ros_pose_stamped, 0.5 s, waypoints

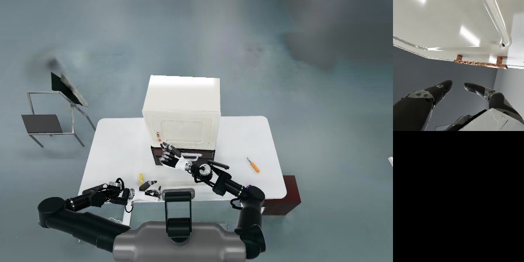R 437 121 325, 45 64 62, 25 57 -78, 16, tips 9 118 202, 7 162 209, -5 121 139, -23 127 137, -41 133 146. L 301 148 140, 84 -42 -34, -54 -52 -66, 28, tips 4 109 199, 6 166 204, 14 120 137, 31 123 129, 49 129 136. Camera -140 -47 1267, 57 0 -82, 2 -100 1
right_pose: {position: {x: 0.4366, y: 0.1209, z: 0.3253}, orientation: {x: -0.408, y: 0.156, z: -0.219, w: 0.872}}
right_gripper: {position: 0.0160}
right_thumb: {thumb_x: 0.0094, thumb_y: 0.1176, thumb_z: 0.2021}
right_index: {index_x: 0.0071, index_y: 0.1618, index_z: 0.2091}
right_middle: {middle_x: -0.0050, middle_y: 0.1209, middle_z: 0.1388}
right_ring: {ring_x: -0.0228, ring_y: 0.1270, ring_z: 0.1367}
right_little: {little_x: -0.0410, little_y: 0.1330, little_z: 0.1457}
left_pose: {position: {x: 0.3011, y: 0.1484, z: 0.1402}, orientation: {x: -0.664, y: 0.480, z: -0.565, w: 0.090}}
left_gripper: {position: 0.0281}
left_thumb: {thumb_x: 0.0044, thumb_y: 0.1093, thumb_z: 0.1995}
left_index: {index_x: 0.0059, index_y: 0.1662, index_z: 0.2041}
left_middle: {middle_x: 0.0144, middle_y: 0.1196, middle_z: 0.1367}
left_ring: {ring_x: 0.0307, ring_y: 0.1231, ring_z: 0.1293}
left_little: {little_x: 0.0493, little_y: 0.1289, little_z: 0.1360}

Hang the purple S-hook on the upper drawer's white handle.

right_pose: {position: {x: 0.3862, y: 0.1330, z: 0.3115}, orientation: {x: -0.438, y: -0.093, z: -0.344, w: 0.825}}
right_gripper: {position: 0.0141}
right_thumb: {thumb_x: 0.0095, thumb_y: 0.1173, thumb_z: 0.2022}
right_index: {index_x: 0.0071, index_y: 0.1621, index_z: 0.2092}
right_middle: {middle_x: -0.0050, middle_y: 0.1209, middle_z: 0.1389}
left_pose: {position: {x: 0.3012, y: 0.1485, z: 0.1403}, orientation: {x: -0.665, y: 0.480, z: -0.565, w: 0.091}}
left_gripper: {position: 0.0321}
left_thumb: {thumb_x: 0.0044, thumb_y: 0.1101, thumb_z: 0.1993}
left_index: {index_x: 0.0059, index_y: 0.1653, index_z: 0.2039}
